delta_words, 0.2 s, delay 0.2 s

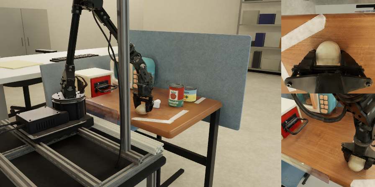R 9 302 818, 2 100 0, -74 1 67, 43. Camera 321, 0 29 96, 100 0 0

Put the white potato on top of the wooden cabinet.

R left 24 up 37 away 25 ccw 3 tipleft 1 close 7
